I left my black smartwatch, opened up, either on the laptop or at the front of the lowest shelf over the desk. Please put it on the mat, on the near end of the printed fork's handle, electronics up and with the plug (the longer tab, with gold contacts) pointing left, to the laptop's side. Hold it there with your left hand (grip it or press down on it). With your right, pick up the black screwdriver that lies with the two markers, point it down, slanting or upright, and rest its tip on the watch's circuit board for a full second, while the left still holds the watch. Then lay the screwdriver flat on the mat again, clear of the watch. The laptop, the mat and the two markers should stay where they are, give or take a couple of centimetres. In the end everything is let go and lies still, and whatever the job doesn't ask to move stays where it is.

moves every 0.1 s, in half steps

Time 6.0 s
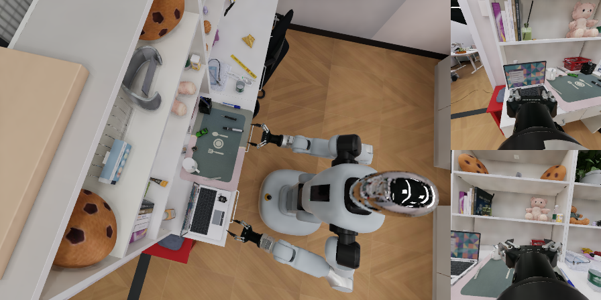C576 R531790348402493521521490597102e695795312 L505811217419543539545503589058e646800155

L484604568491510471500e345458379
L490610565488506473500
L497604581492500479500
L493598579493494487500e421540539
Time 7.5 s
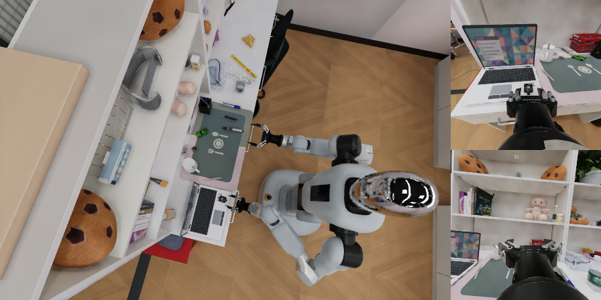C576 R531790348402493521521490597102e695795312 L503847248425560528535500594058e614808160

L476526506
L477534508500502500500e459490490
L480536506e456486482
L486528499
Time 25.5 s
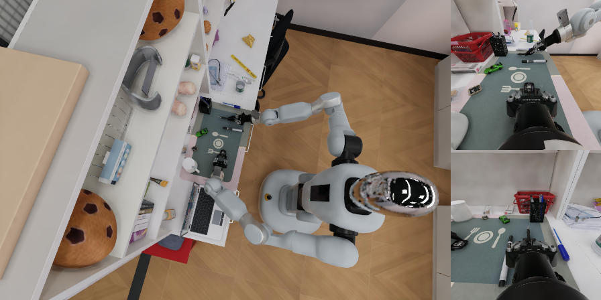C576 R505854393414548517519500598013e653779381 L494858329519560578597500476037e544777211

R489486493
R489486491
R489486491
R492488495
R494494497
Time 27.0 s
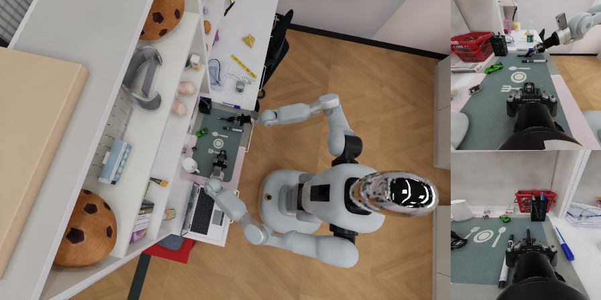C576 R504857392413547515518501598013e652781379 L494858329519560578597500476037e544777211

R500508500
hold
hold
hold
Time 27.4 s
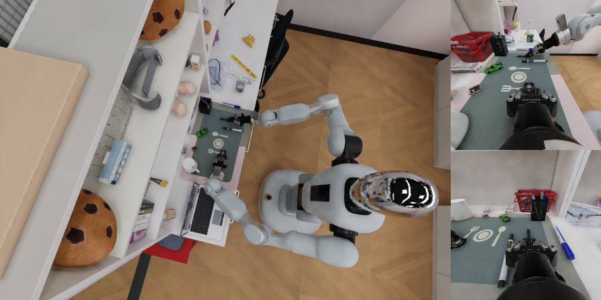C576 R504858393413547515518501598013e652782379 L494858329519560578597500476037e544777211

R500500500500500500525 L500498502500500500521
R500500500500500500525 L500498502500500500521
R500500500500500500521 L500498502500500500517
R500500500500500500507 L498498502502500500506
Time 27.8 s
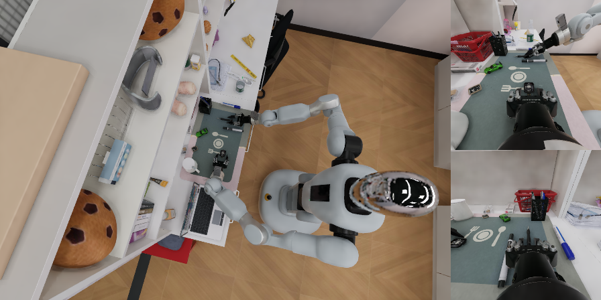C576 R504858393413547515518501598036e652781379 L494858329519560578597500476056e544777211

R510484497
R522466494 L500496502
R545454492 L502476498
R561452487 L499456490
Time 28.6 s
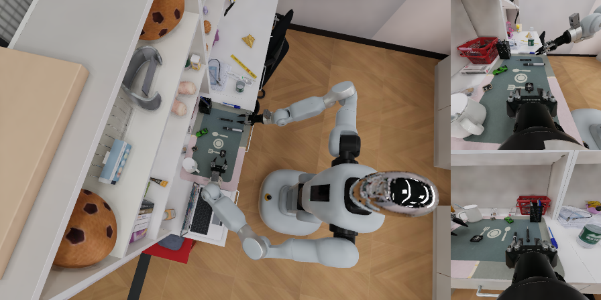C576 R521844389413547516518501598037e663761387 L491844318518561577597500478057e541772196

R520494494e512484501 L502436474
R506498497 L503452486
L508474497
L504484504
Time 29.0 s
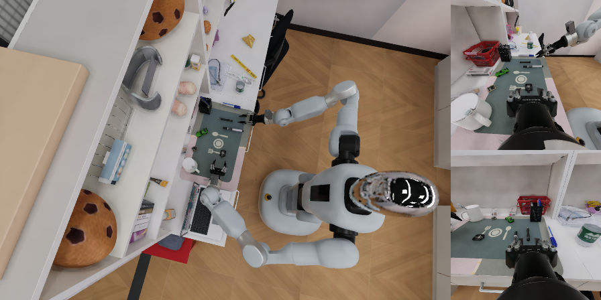C576 R523844388413547515518501598037e664759387 L490838314518561577597500477057e540769190

L503490506
L505490506
L503490506
L503492506
L500494504
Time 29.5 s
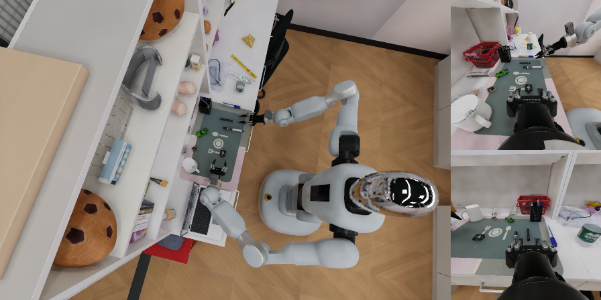C576 R523844388413547515518501598037e664759387 L491837315519560578597500477057e540769190

hold
hold
hold
hold
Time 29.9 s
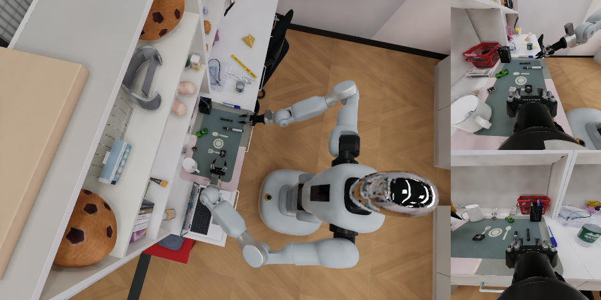C576 R523844388413547515518501598037e664759387 L491836315519560578597500476057e540769190

hold
hold
hold
hold
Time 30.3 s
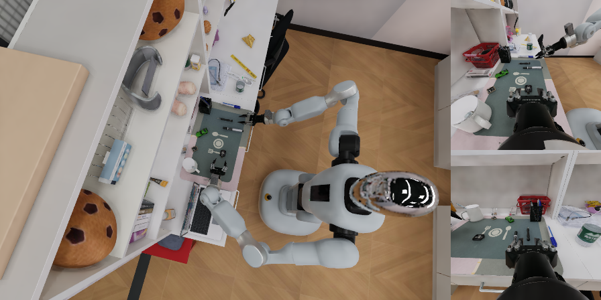C576 R523844388413547515518501598037e664759387 L491836315519560578597500476057e540769190

hold
hold
hold
hold
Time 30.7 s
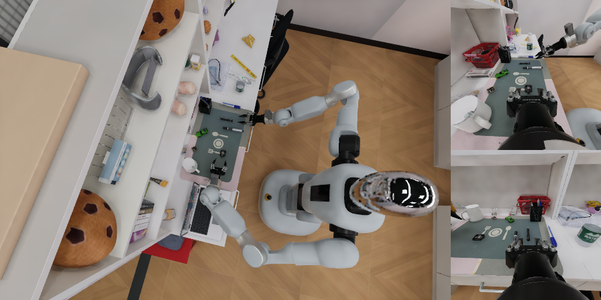C576 R523844388413547515518501598037e664759387 L491836315519560578597500476057e540769190

hold
hold
hold
hold
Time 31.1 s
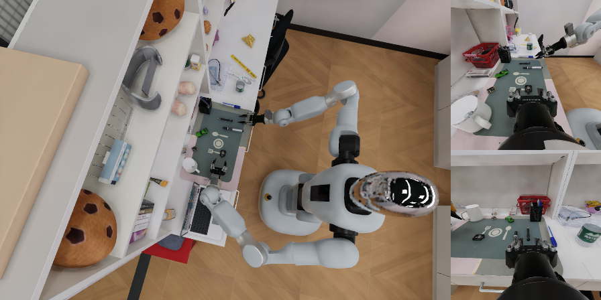C576 R523844388413547515518501598037e664759387 L491836315519560578597500476057e540769190

done
